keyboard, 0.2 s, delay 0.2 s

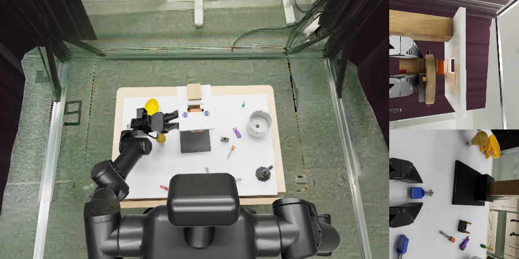R 75 1315 234, -16 62 77, 98 0 20, 39. L 2 1082 439, 94 -34 7, 7 0 -100, 28. Camera 1334, 1 94 34, 100 -1 0

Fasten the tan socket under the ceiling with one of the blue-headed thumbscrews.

R> r1 w1 x29 L> x14
